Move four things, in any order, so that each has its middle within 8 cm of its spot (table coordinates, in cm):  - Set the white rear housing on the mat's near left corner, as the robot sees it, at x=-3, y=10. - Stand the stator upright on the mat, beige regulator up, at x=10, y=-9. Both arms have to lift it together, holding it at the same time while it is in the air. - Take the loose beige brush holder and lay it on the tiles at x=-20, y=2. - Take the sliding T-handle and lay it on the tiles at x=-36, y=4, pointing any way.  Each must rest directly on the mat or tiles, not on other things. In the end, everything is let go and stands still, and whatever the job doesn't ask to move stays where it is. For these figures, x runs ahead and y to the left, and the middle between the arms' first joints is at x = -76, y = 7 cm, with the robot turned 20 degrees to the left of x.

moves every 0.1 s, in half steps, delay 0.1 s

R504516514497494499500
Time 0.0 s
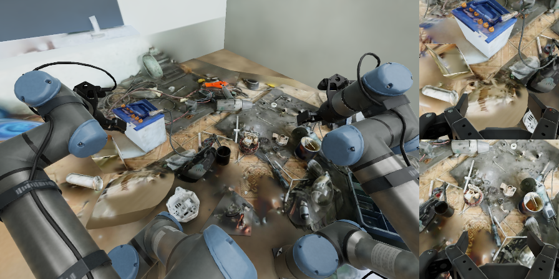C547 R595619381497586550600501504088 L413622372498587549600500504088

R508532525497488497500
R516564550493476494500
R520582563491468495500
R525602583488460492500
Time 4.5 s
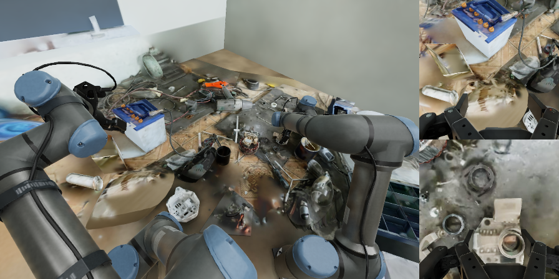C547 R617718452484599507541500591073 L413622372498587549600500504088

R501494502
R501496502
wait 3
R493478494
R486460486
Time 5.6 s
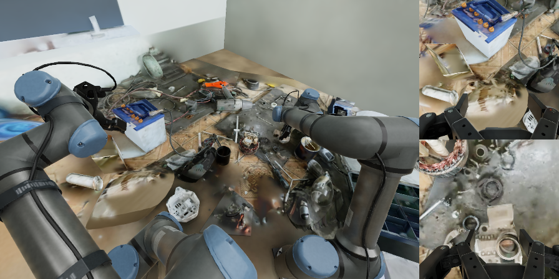C547 R610700447484598508541499591058 L413622372498587549600500504088

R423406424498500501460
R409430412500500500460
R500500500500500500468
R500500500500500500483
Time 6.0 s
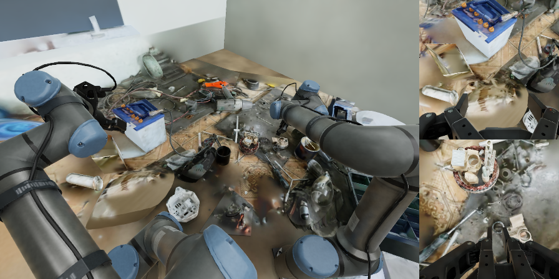C547 R598686435484598508541499591006 L413622372498587549600500504088

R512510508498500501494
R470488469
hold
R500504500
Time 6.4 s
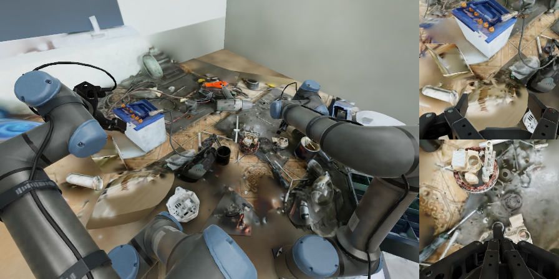C547 R599686436484598508541500591000 L413622372498587549600500504088

R500506500
R513520505500492500540
R525534513499484498540
R545556525499472498540
R557568533497464499540
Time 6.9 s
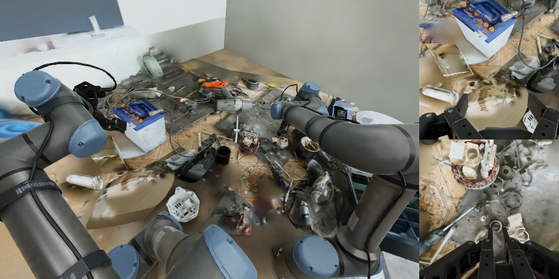C547 R603691438484598506532500595029 L413622372498587549600500504088

R564576534498464501540
R561574533498468501540
R547560526500480500532
R539546521500488500519
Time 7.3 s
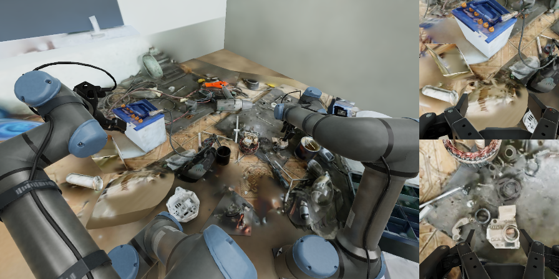C547 R614705444483598501512501599082 L413622372498587549600500504088

R520524511500498500506
R509510505
hold
hold
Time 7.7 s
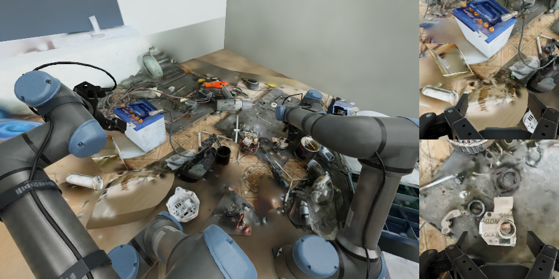C547 R617707446483598501511501599088 L413622372498587549600500504088

hold
R496520502
R494538502502498499500
R494552500
R496552500
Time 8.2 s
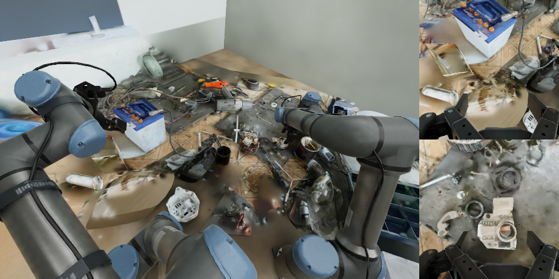C547 R616712446483599502510499599088 L413622372498587549600500504088

R496544500
R496538500
R497530499
R499528498
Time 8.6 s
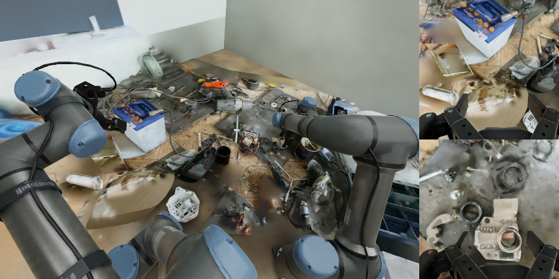C547 R615719446483599502510499599088 L413622372498587549600500504088

R499516498
R499508498
R499504498500500500460
R499504498500500500460
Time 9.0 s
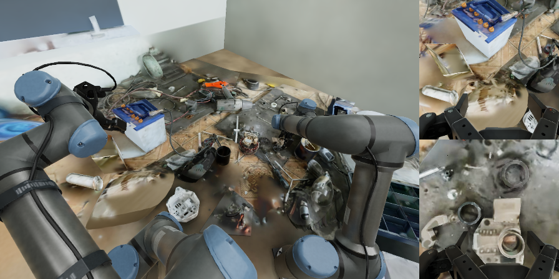C547 R615721446483599502510499599087 L413622372498587549600500504088

R499504498500500500460
R499502498498500501460
R499494498498500501460
R499484498498500501460
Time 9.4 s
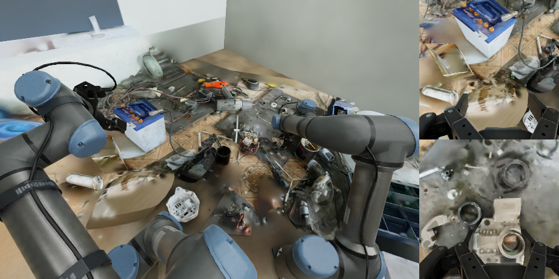C547 R615721446483598502510500599073 L413622372498587549600500504088

R500478500
R499472503
R499482503
R500488504
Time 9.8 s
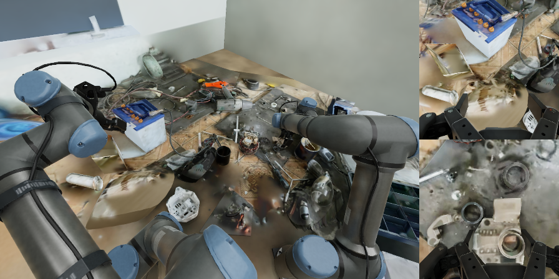C547 R615718446483598501510501599073 L413622372498587549600500504088

R502494504
R502494504
R501496502
R501496502
R501496502
R501496502
hold
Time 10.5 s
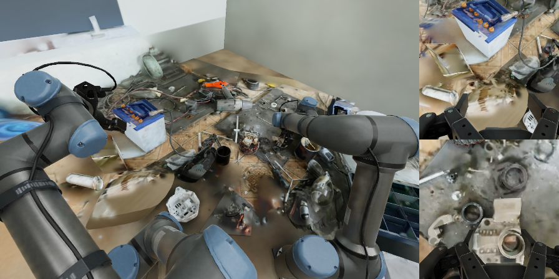C547 R615718446483598501510500599073 L413622372498587549600500504088

hold
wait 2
R493480494
R486462486
R470428475
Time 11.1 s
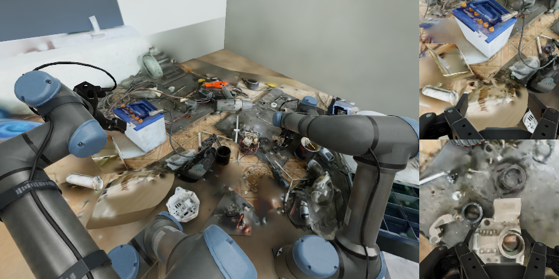C547 R614714445483598502510500599073 L413622372498587549600500504088

R463412468
R449392456
R442388448500502500490
R423404434500508500490
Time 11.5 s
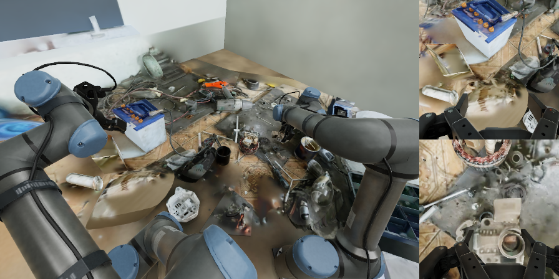C547 R606695438483598502511500599073 L413622372498587549600500504088

R410424425500512500490
R396460411500516500490
R393480408500520500490
R389502405500522500490
